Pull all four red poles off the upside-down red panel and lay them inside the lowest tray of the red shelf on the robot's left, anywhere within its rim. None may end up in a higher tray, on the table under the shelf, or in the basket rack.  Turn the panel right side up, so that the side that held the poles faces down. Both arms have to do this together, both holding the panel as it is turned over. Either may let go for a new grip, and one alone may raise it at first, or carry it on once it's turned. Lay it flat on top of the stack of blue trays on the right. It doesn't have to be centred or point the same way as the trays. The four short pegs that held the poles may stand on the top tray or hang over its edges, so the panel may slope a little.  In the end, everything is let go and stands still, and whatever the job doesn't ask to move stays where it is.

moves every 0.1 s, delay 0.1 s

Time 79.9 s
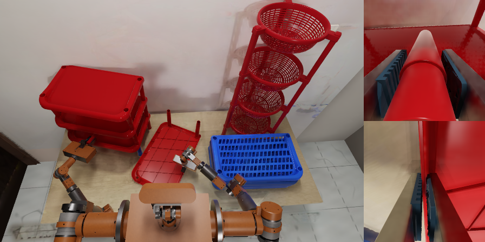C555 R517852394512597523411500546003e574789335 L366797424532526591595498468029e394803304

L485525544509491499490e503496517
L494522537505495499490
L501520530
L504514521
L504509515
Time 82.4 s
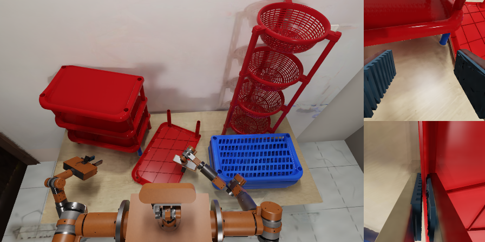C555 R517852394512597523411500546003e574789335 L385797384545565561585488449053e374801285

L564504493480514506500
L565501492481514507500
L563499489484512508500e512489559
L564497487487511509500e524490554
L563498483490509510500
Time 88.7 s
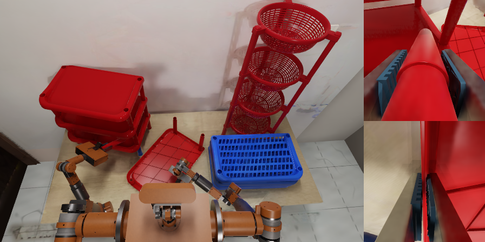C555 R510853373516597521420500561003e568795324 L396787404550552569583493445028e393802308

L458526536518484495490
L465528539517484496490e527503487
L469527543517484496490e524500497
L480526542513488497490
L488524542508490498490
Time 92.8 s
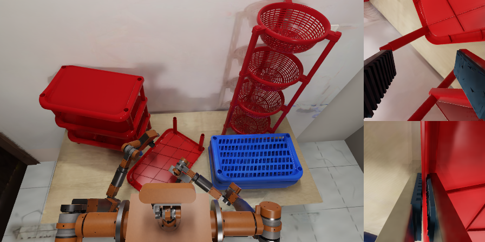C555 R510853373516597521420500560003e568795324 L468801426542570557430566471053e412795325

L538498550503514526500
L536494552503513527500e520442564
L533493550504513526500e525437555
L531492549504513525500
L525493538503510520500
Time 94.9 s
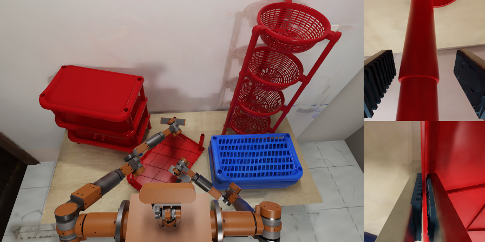C555 R510853373516597521420500560003e568795324 L496817465506582556400500510051e442749363

L500503500500500500473
L500501499499500500477
L500501499499500500486
L500500500500500500493
L500500500500500500493
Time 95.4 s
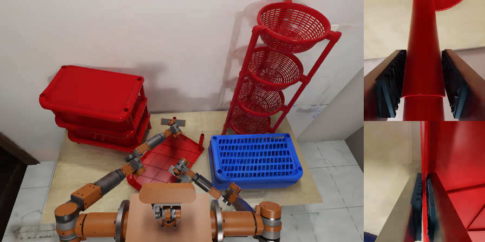C555 R510853373516597521420500560003e568795324 L496818465505582556401500510029e443749362

L500500500500500500493
L500495500
L500490500
L500482500500500500484
L500476501e490496506
L500472502e490494508
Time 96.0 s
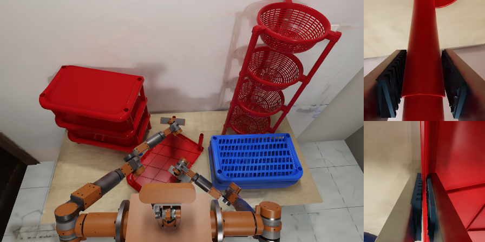C555 R509853373516597521420500560003e567795324 L496813464505583555401499510029e442749363

L499470502
L500483501
L500496501
hold
hold
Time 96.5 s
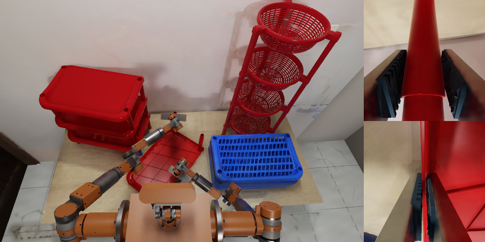C555 R510853373516597521420500560003e567795324 L498803465506582557401500511029e438748364

L494499491501496496490
L488498484502491492490
L476501471504486486490
L467502459506483481490
L463505452507482479490
L459505451507482478490
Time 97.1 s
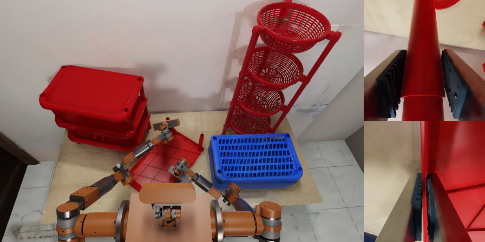C555 R510853373516597521420500560003e567795324 L483801449511574566405528484029e420774351

L459506450506483477490
L460507449506484477490
L457507450506485477490
L457510449504486477490
L456507452504486476490
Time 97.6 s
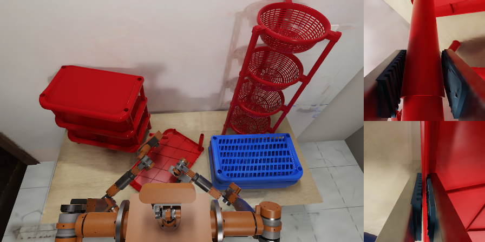C555 R510853373516597521420500560003e567795324 L463801425518560578431565466029e404799320

L456506453503487476490
L453506453502487475490e471510417
L452508454501488475490e471502416
L451507456501488474490
L449505458500487473490
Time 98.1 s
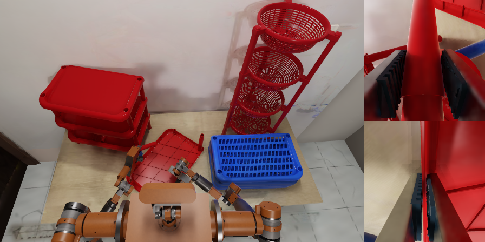C555 R510853373516597521420500560003e567795324 L435802400523542588486591460029e388804274

L446507463497487472490e474480431
L443508467496487469490e471475440
L443506483495485469490
L443507497492484469490
L454503520491484468490e484501517
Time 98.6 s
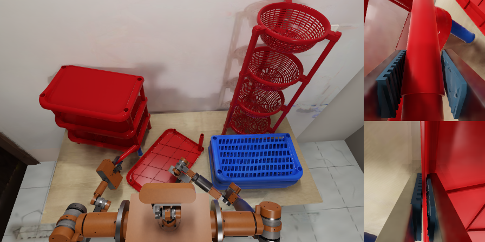C555 R510853373516597521420500560003e567795324 L406804389521537591550575458029e378798251

L460502537490483468490
L469499552491484471490
L476500559490486472490
L482500563490487475490
L488501564489488478490
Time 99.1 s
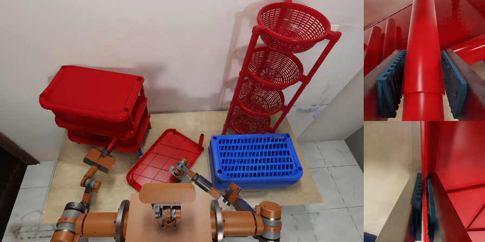C555 R510853373516597521420500560003e567795324 L391806412517545588589531466029e376802273

L493505560489491482490e502496573
L497505558491493485490e500491567
L499509543495495491490
L500514528497498496490
L502515515
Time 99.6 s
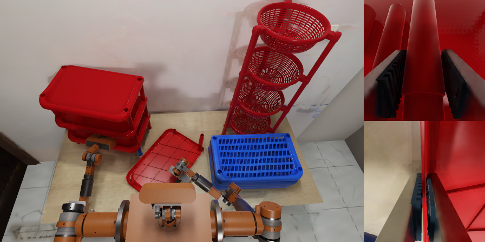C555 R510853373516597521420500560003e567795324 L388813440518556581598499478029e379801305

L502518507500500501490
L501510502500500501521
L500502500500500500521
L500499500500500500514
hold
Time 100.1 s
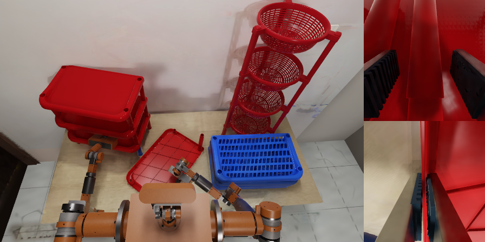C555 R510853373516597521420500560003e567795324 L389817442518555581598500478048e380800307

hold
hold
L496492486
L492484472
L490478459
L488474448
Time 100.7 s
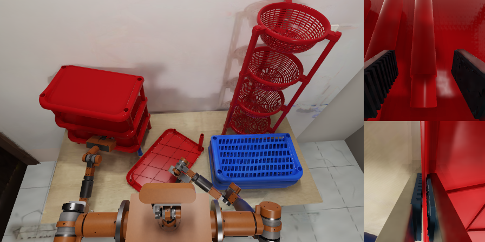C555 R510853373516597521420500560003e567795324 L387811432519555581597500478049e376801298

L489474445
L491475444501500500500
L495477442506506504507
L497479440510512509507
L511491451514518516500e468475425
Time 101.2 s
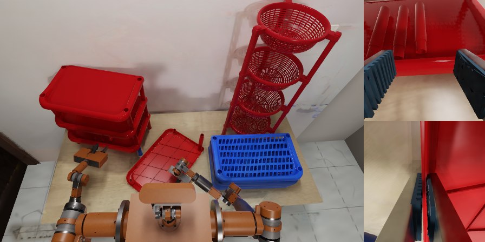C555 R510853373516597521420500560003e567795324 L383797404522550584596505471054e368799276

L525500462518522521500e471469432
L538509475517520524500
L546513489517518526500
L556510498517518527500e507504498
L560509502516516529500
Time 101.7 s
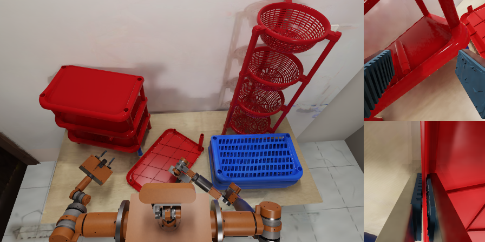C555 R510853373516597521420500560003e567795324 L404798391538533587560563450056e362792253

L563507505514515527500
L564505509513514527500
L564503512512513527500
L563502513510512526500
L563500515509512526500e522515546
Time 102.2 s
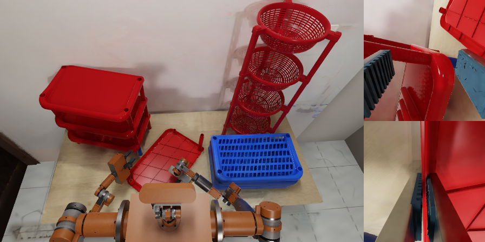C555 R510853373516597521420500560003e567795324 L438801395543534584504592461056e375801266

L563499516509513526500e517511554
L564497517508514525500
L562497518506513525500
L562495520506515526500
L562494521505516525500e527490576
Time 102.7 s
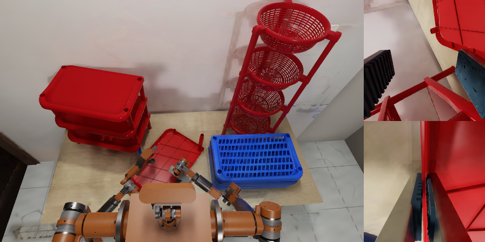C555 R510853373516597521420500560003e567795324 L471803404544546577450584479056e390803297

L560493523505516524500
L560492524505517525500
L560492524504519525500
L560491525503520524500e551466557
L558490526503521524500e557462548
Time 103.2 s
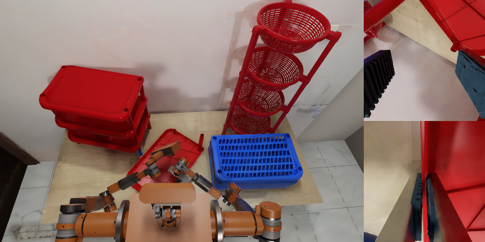C555 R510853373516597521420500560003e567795324 L500802414544561566416554505056e407792332

L561490524501522523500
L556491525502522523500
L554491524503523522500e556444532
L545493520502520518500e555453516
L538492516502516515500
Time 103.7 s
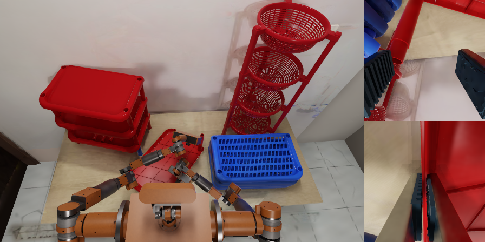C555 R510853373516597521420500560003e567795324 L530800426538578550412515545056e435768354

L528495510502512512500
L519496507502509508500
L511496503501505504500e516488497
L503500501e508499496
hold
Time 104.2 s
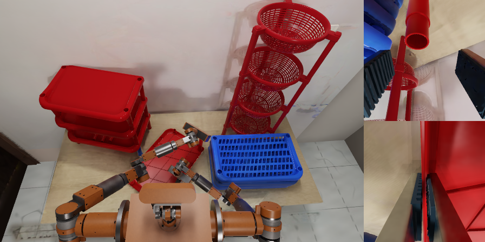C555 R510853373516597521420500560003e567795324 L541798430534582546420500560056e450752357

hold
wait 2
L501509500
L502518499
L502528499
L501535499
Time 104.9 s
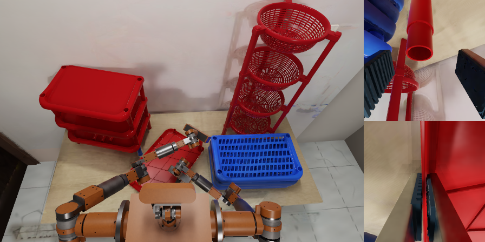C555 R510853373516597521420500560003e567795324 L542804430534582545420500560056e451754355

L499533499
L499528499e505511489
L500518499500500500487e505508491
L501509498499500499488
L500503500500500500472
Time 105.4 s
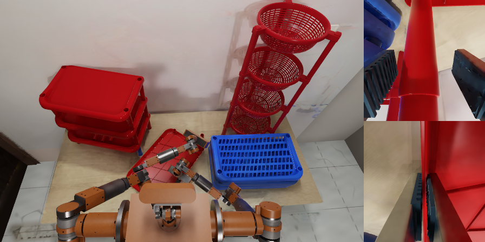C555 R510853373516597521420500560003e567795324 L542818429534583545420500560045e452758351

L500501500500500500476
L500500499500500500485
L500500500500500500493
L500500500500500500493
L500500500500500500493
L500495500
L500490500
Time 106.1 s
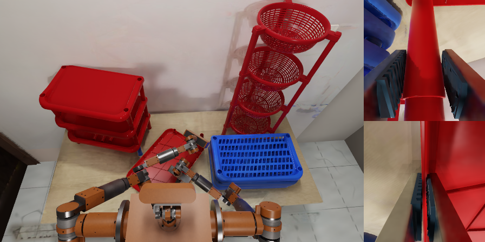C555 R509853373516597521420500560003e567795324 L542818429534583545420500560029e452758351

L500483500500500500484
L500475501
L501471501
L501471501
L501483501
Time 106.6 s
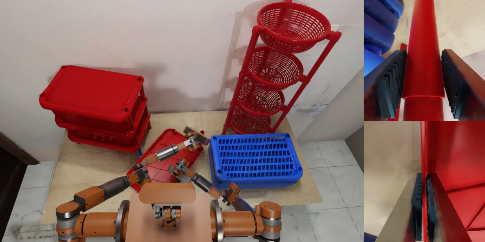C555 R509852373515597521420500559003e567795324 L542805430533583545420500560019e452756353

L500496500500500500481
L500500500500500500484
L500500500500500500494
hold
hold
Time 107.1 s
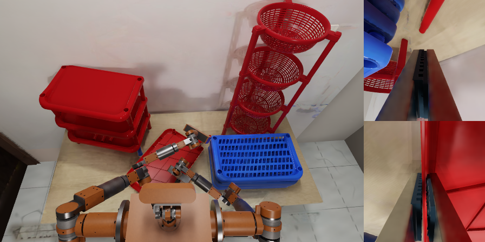C555 R509852373515597521420500559003e567795324 L542803430534582546420500560000e452755354

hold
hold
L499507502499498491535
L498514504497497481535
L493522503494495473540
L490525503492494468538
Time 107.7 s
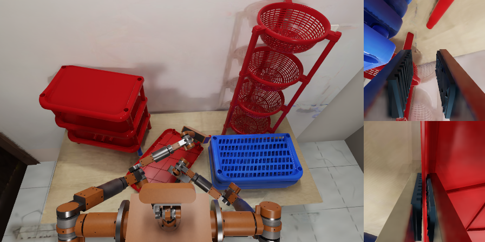C555 R509852373515597521420500559003e567795324 L543806431549575544420518557026e445763352

L487527502488493468525
L484528500483492470513e460526491
L484522502478492473500e464510504
L482518505476492477500
L484515506472492482500
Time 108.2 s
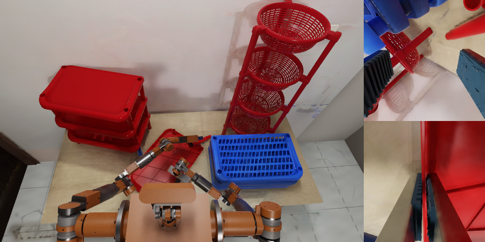C555 R509852373515597521420500559003e567795324 L537818431580549534441575530058e426778347

L486512506468493485500e495484518
L488508507467491489500e500480519
L489506508467490492500
L493504506467489495500
L494503505467487498500
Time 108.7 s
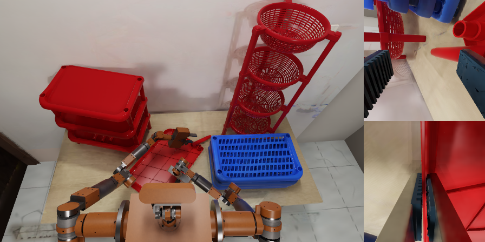C555 R509852373515597521420500559003e567795324 L530825434586548519462584460058e426770355

L495501504468485500500
L497500504469483502500
L499501503471481503500
L500502502473481504500
L501503500476480504500
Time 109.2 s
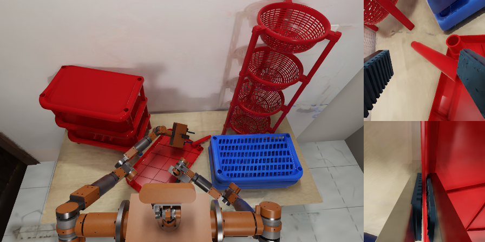C555 R509852373515597521420500559003e567795324 L528826436578561515483543411058e429763360

L502502500479479505500
L503503497482478503500
L502505497484476502500e505515488
L500507495486476501500e504521483
L502505493489476499500
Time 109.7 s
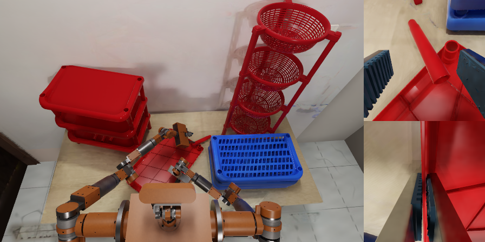C555 R509852373515597521420500559003e567795324 L528827436566571523520512403058e431765357

L500506493493479498500
L500506492495481497500
L499505493495485498500
L500504494496489498500
L501502496499494499500
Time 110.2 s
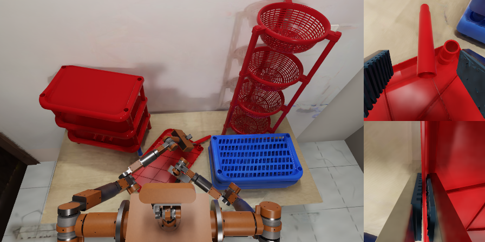C555 R509852373515597521420500559003e567795324 L528830432557574536553500415058e432776348

hold
hold
hold
hold
L502509501500501499492
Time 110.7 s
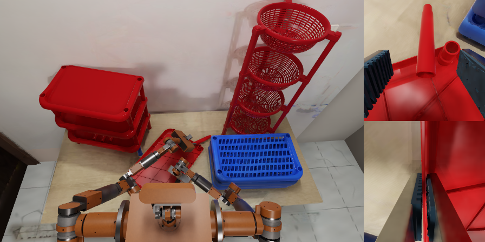C555 R509852373515597521420500559003e567795324 L528830432556573538556500417058e433777346

L505519503500502499492
L507525503500501500491
L507528503500501500493
L507522503
L505518502
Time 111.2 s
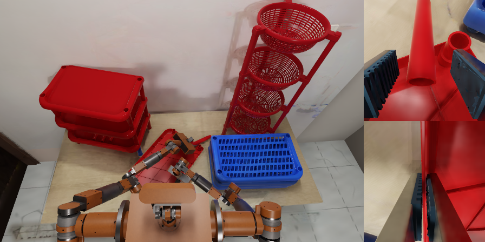C555 R509852373515597521420500559003e567795324 L531842433558572537554499416047e437774347

L504512501
L503506501
L501503500500500500460
L500501500500500500460
L500500500500500500465
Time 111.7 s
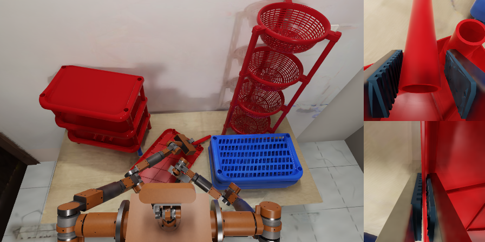C555 R509852373515597521420500559003e567795324 L532846434558573537554499416031e441771348

L500499500500500500471
L500500500500500500471
L500500500500500500471
L500494500
L500488500
L499479500
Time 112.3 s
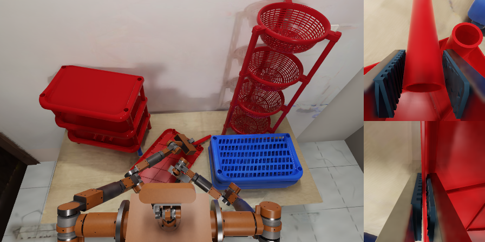C555 R509852373515597521420500559003e567795324 L533844434558572536554499416031e440771348

L500470500e485504504
L500468500e486501506
L499467501
L500480501
L500495501
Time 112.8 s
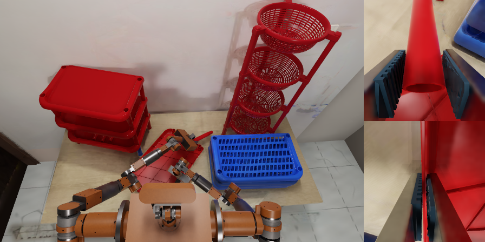C555 R509852373515597521420500559003e567795324 L534827434559572537554499416031e434774349

hold
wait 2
L486499493500499497490
L471498486500499495490
L458497478500499493490
L447498474500498493490
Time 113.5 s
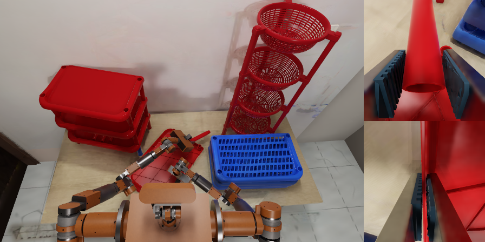C555 R509852373515597521420500559003e567795324 L525826430562569537554496416031e424780345

L443499471501497493490
L444497470502497492490
L445498469501496493490
L445497468501496494490
L447497467502495494490
